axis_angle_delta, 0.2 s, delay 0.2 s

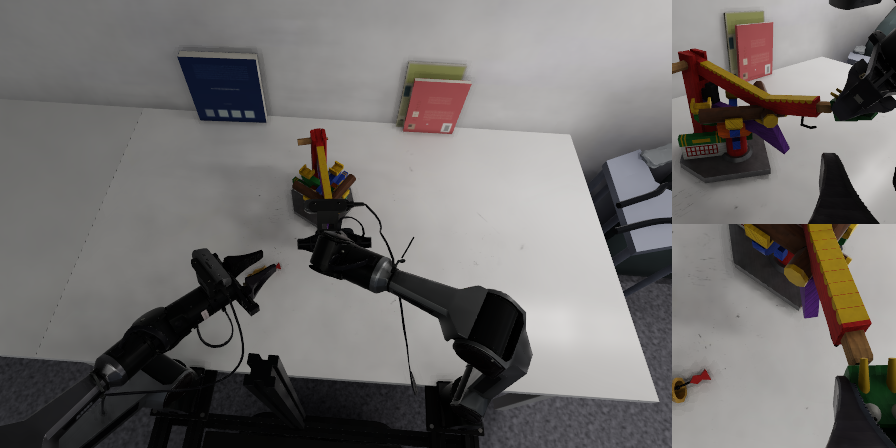R 284 -17 196, 57 -2 -82, 6 -100 7, 26. L 198 121 236, 69 -71 -15, -71 -70 2, 35. Camera -125 -22 948, 51 1 -86, 5 -100 2

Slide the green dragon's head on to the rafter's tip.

right position: 0.8 0.2 -0.1; rotation: 0.22 -0.97 -0.12 0.5; gripper: 0.0
left position: 0.0 0.0 0.0; rotation: -0.93 0.36 0.11 0.1; gripper: 3.6
